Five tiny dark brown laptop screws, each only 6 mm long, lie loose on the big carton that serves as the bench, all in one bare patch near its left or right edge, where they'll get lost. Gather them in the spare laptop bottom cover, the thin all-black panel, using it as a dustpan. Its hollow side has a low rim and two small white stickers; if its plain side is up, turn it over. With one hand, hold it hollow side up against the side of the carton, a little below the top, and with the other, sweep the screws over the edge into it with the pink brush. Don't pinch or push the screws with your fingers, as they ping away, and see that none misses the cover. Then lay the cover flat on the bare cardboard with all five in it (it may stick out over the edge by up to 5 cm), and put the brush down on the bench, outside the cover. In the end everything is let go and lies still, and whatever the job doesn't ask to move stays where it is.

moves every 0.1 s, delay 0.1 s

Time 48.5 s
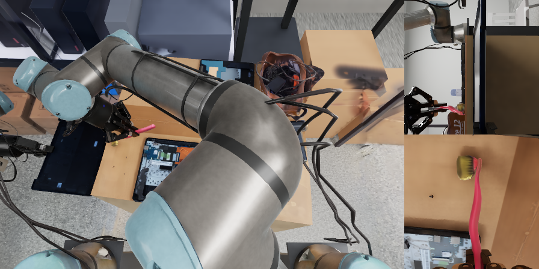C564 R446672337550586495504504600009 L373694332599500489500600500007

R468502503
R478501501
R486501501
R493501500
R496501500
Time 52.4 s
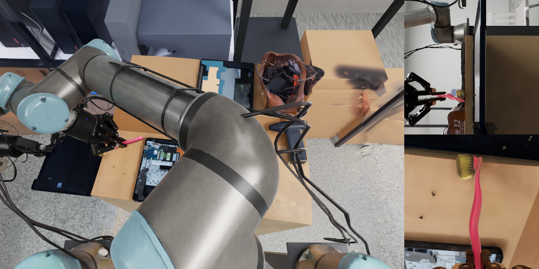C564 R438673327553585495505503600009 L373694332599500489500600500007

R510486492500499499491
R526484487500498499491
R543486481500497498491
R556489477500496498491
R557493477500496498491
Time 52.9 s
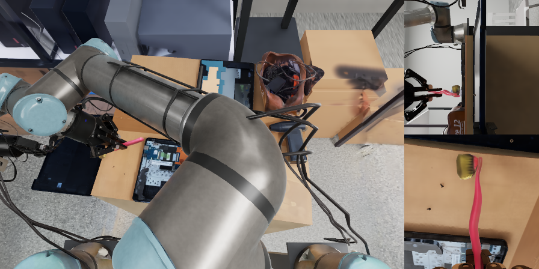C564 R444669324554584495503503600009 L373694332599500489500600500007

R555496478500496498491
R539503483500497499491
R524509488
R508512493
R497513497
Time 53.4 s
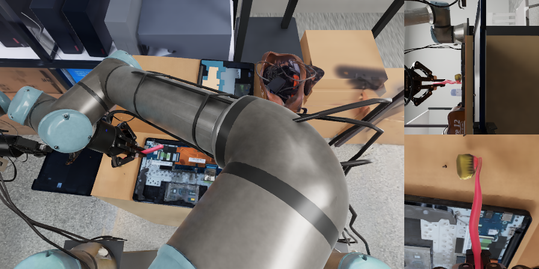C564 R456670318556583497500504600009 L373694332599500489500600500007

R489509499
R485507500
R478504501
R473502502
R467502502
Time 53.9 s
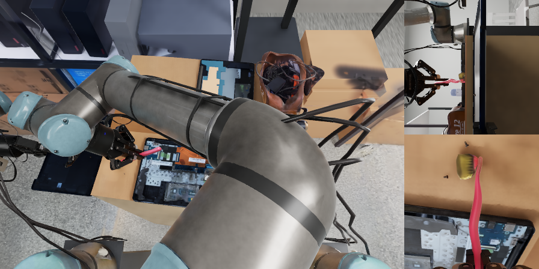C564 R452672318555583497500503600009 L373694332599500489500600500007

R462501502
R458501502
R457501502
R462501502
R468501502
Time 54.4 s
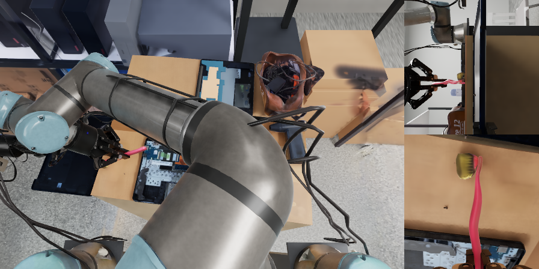C564 R440673319555583497500503600009 L373694332599500489500600500007

R479500501
R487500501
R493500500
R497500500
hold
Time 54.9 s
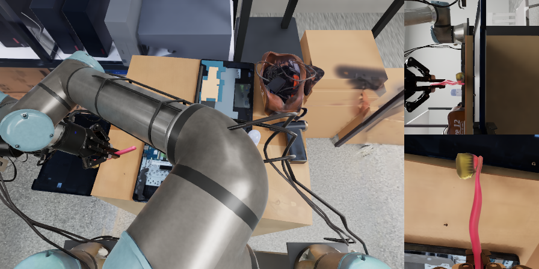C564 R435673319555583497500504600009 L373694332599500489500600500007

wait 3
R503495499
R507490498
R521486494500501499491
R535483491
R552486487500502499491
R564489484500503499491
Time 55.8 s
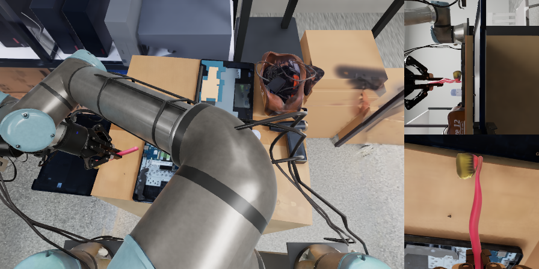C564 R440670317556583497500504600009 L373694332599500489500600500007

R570493482500503498491
R573495482500503498491
R563499484501503499491
R553502486
R534508491
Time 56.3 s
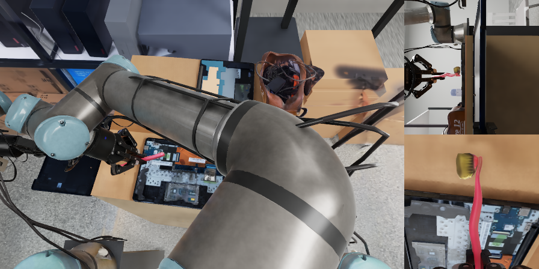C564 R460668312557582495504504600009 L373694332599500489500600500007

R519512494
R504512498
R494511500
R486508502
R480506502
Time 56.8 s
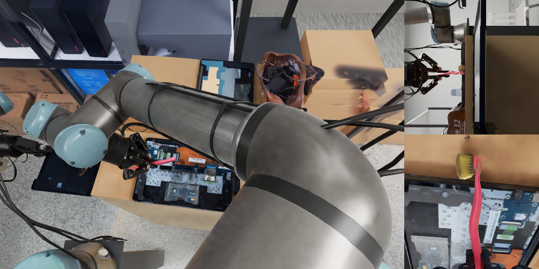C564 R463672310557582495504503600009 L373694332599500489500600500007

R471503503
R465502504
R460501504
R458501505
R456501505
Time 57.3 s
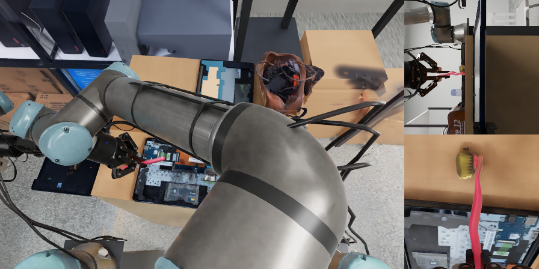C564 R454672312557582495504503600009 L373694332599500489500600500007

R455501505
R455500504
R455500504
R462500504
R468500503
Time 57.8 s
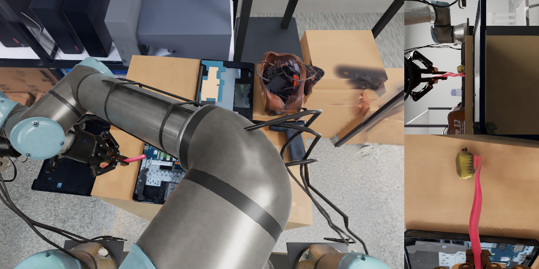C564 R440673314557582495504503600009 L373694332599500489500600500007

R479494502500501500491
R487488501
R493485501503510503491
R497484500505518506491
R499485500510533512491
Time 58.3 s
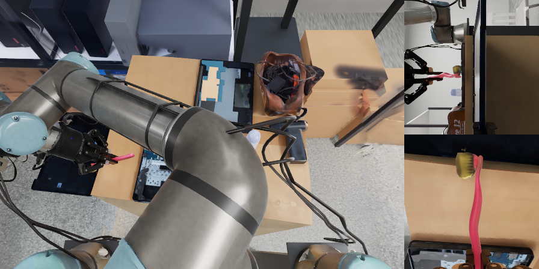C564 R435671314556582494508502600009 L373694332599500489500600500007

R500484501514545517491
R501486501518555521491
R501486501520561523491
R502486502521565524491
R502486502521566525491
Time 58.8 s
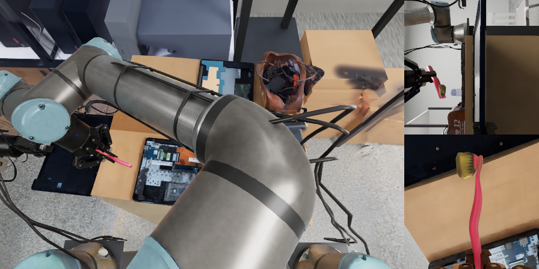C564 R435666314533593486557492582009 L373694332599500489500600500007

R502487502519561523491
R502488502517555521491
R502490501513542517491
R502492501510532513491
R501494500506520508491
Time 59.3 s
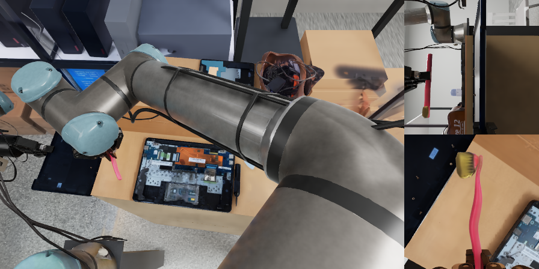C564 R435663315506600493593497536009 L373694332599500489500600500007

R501496500504512505491
R501498500502506503491
R501498501501503501491
hold
hold
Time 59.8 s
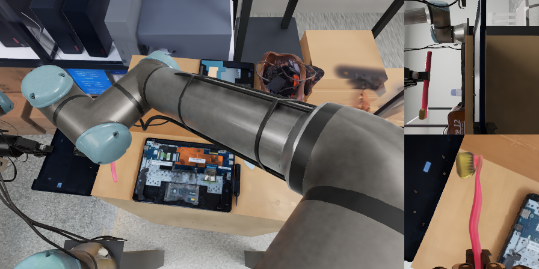C564 R435663315501600496596500526009 L373694332599500489500600500007

hold
hold
hold
hold
hold
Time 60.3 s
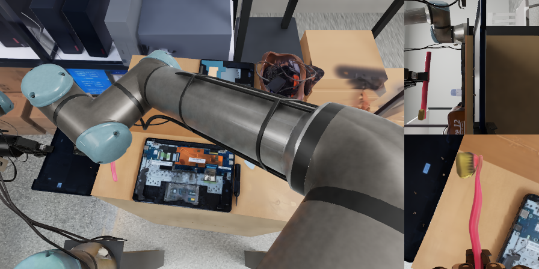C564 R435662315501600496597500526009 L373694332599500489500600500007

hold
R501507499500501500491 L497499501
R501513499500503500491 L493499501
R502524498501505501491 L490495506
R503535498501508501491 L488491512
R504543498501509501491 L491482521500500501493
R504548498501510500491 L494474529
R504548498501508500491 L498467538
